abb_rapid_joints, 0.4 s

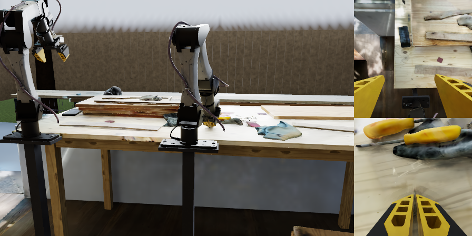R joints -14 82 27 -3 -1 -3, 292 -379 13, 52 -10 -85, -19 -98 0, 3. L joints 13 77 97 -83 7 10, 278 354 305, 47 -1 -88, 2 -100 2, 94. Camera -956 -406 326, 96 14 -22, 14 -99 0
T_ROB_R: MoveAbsJ [-14.5,81.9,27.0,-3.4,-1.4,-3.1], vmax, fine, tool0;
T_ROB_R: g_MoveTo 2.8;
T_ROB_L: MoveAbsJ [13.3,77.3,97.1,-83.0,7.2,10.3], vmax, fine, tool0;
T_ROB_L: g_MoveTo 94.0;

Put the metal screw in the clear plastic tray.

T_ROB_R: MoveAbsJ [-14.4,73.5,34.0,-19.9,-1.4,-3.0], vmax, fine, tool0;
T_ROB_R: g_MoveTo 0.0;
